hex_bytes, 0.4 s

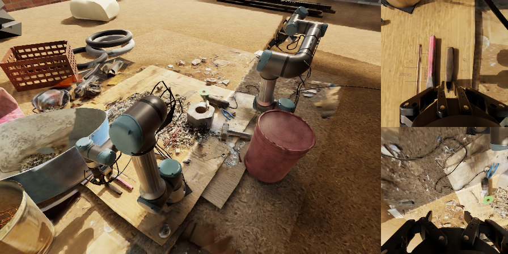R 614 611 1533, -25 88 40, -83 1 -56, 88. L -473 1019 635, 9 99 -6, -53 0 -85, 27. Camera 1042, 0 68 73, 100 0 0

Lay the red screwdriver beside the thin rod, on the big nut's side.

80080080080080080000081E8027248147F4721CC0
